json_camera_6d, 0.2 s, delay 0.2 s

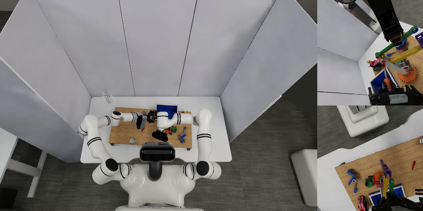R 43 148 1292, 7 24 97, -93 -34 15, 7. L -16 81 1362, 77 2 63, -28 90 32, 13. Camera 1510, 2 -48 -87
{"right": {"position": [0.043, 0.148, 1.292], "rotation": [-0.363, 0.909, -0.203, -0.929, -0.337, 0.152], "gripper": 0.007}, "left": {"position": [-0.016, 0.081, 1.362], "rotation": [0.565, 0.428, -0.705, -0.284, 0.903, 0.321], "gripper": 0.013}}

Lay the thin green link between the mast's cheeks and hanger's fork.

{"right": {"position": [0.042, 0.151, 1.296], "rotation": [-0.350, 0.916, -0.195, -0.933, -0.324, 0.155], "gripper": 0.000}, "left": {"position": [-0.015, 0.081, 1.362], "rotation": [0.566, 0.428, -0.705, -0.284, 0.904, 0.321], "gripper": 0.000}}
